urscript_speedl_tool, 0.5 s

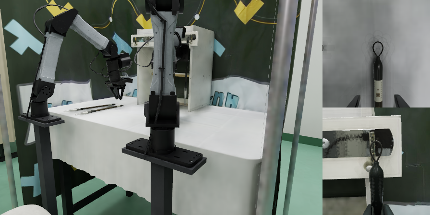R 106 -57 980, 53 -27 80, 84 3 -54, 7. L -221 182 1149, 12 98 16, 82 -1 -57, 25. Camera 237, 0 20 98, 100 -1 0

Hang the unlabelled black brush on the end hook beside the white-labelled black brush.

speedl(in_tool([-0.002, -0.001, 0.000, 0.00, -0.01, -0.01]), a=5) # right
rq_move(255) # right
speedl(in_tool([0.000, 0.000, 0.000, 0.00, 0.00, 0.00]), a=5) # left
rq_move(192) # left
